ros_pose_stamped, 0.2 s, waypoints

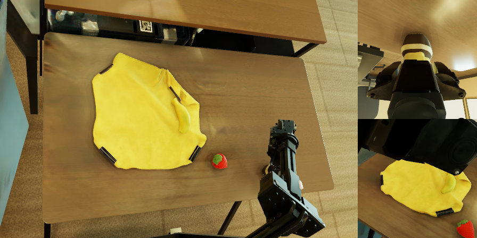R 208 -337 54, -54 -39 -75, 58 -82 1, 51. Camera 150 249 721, 26 -41 -88, -12 -91 39
pose: {position: {x: 0.2078, y: -0.3373, z: 0.0536}, orientation: {x: 0.891, y: 0.283, z: -0.337, w: 0.110}}
gripper: {position: 0.0506}

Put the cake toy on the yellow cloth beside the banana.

pose: {position: {x: 0.1930, y: -0.3460, z: 0.0435}, orientation: {x: 0.895, y: 0.270, z: -0.339, w: 0.108}}
gripper: {position: 0.0512}
